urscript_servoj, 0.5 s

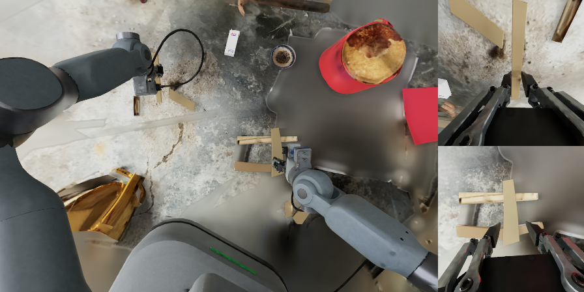R joints -2 67 -85 84 107 -23 39, 409 -21 78, 23 14 -96, 52 -85 0, 57. L joints -10 -38 106 -55 29 -22 17, 457 538 84, 14 10 -98, -56 83 0, 20. Camera 295 184 1011, 5 2 -100, 47 -88 0
servoj([-0.0417, 1.1651, -1.4751, 1.4612, 1.8739, -0.4019, 0.6729]) # right
rq_move(113) # right
servoj([-0.1712, -0.6656, 1.8468, -0.9686, 0.5085, -0.3856, 0.2894]) # left
rq_move(206) # left

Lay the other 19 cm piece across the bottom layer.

servoj([-0.0185, 1.1735, -1.5096, 1.4618, 1.8978, -0.3803, 0.6654]) # right
rq_move(111) # right
servoj([-0.1788, -0.6621, 1.8492, -0.9741, 0.5117, -0.3874, 0.2943]) # left
rq_move(255) # left
